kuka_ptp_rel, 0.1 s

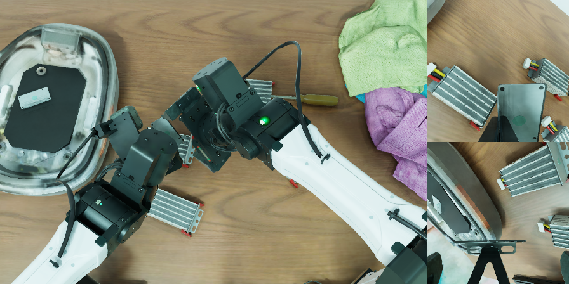R joints 42 97 81 -40 -17 88, 298 75 191, 21 58 -78, -59 -56 -58, 90. L joints -35 62 42 -26 -19 -57, 291 124 173, 74 -8 -66, 32 -83 46, 2. Camera 30 27 906, 33 -1 -94, 0 -100 1

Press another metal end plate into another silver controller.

R: GRIP(90.4)
L: PTP_REL {A1 0.11, A2 -0.02, A3 -0.01, A4 -0.09, A5 0.05, A6 0.06}
L: GRIP(0.0)
